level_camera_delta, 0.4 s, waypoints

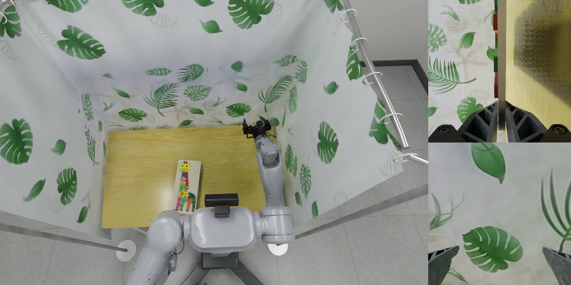R 192 1077 696, -18 25 95, 98 1 19, 78. L -232 1332 271, 5 7 100, -1 100 -7, 6. Camera 1401, -1 89 46, 100 1 0

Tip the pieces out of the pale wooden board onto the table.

L511490549500519501494
